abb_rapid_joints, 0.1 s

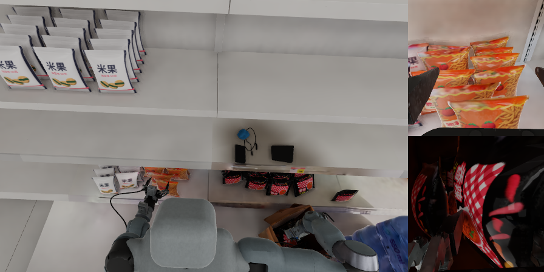R joints -26 -3 -60 91 -21 19 -30, 199 -563 172, 2 4 -100, 89 45 3, 52. L joints 102 -73 -32 -129 -13 13 2, 413 199 385, 95 -17 -27, -18 -98 1, 101. Camera -82 -36 1602, 55 0 -84, 4 -100 2
T_ROB_R: MoveAbsJ [-26.3,-3.4,-60.1,91.2,-20.7,19.3,-30.4], vmax, fine, tool0;
T_ROB_R: g_MoveTo 52.3;
T_ROB_L: MoveAbsJ [102.4,-73.3,-31.7,-128.7,-13.4,12.6,1.5], vmax, fine, tool0;
T_ROB_L: g_MoveTo 101.4;

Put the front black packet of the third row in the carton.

T_ROB_R: MoveAbsJ [-26.5,-3.1,-60.3,90.8,-20.9,19.3,-30.1], vmax, fine, tool0;
T_ROB_R: g_MoveTo 49.8;
